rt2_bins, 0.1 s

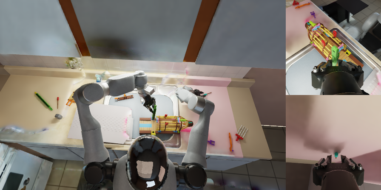R 685 -475 16, 36 -77 -53, 90 43 -1, 31. L 422 -45 154, -31 -39 -87, -77 64 -1, 19. Camera -95 11 1228, 52 3 -85, 6 -100 1

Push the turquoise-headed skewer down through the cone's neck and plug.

0 128 127 127 128 128 128 179 128 128 128 128 128 128 255
